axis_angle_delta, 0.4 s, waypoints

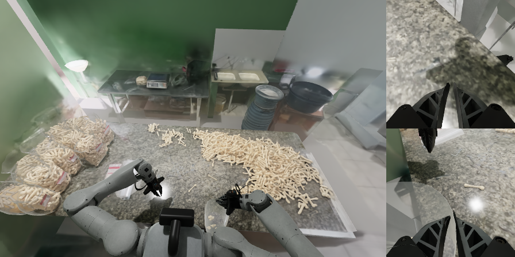R 232 -196 200, 19 72 -67, 90 -40 -17, 10. L 271 161 102, -30 -35 -88, -76 65 0, 11. Camera -51 -59 1112, 68 3 -73, 6 -100 1

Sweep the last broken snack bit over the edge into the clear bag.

right position: 8.7 3.3 0.5; rotation: 0.03 -0.88 0.46 9.9; gripper: 0.0
left position: 0.1 0.3 0.1; rotation: -0.19 0.48 0.86 0.5; gripper: 1.1
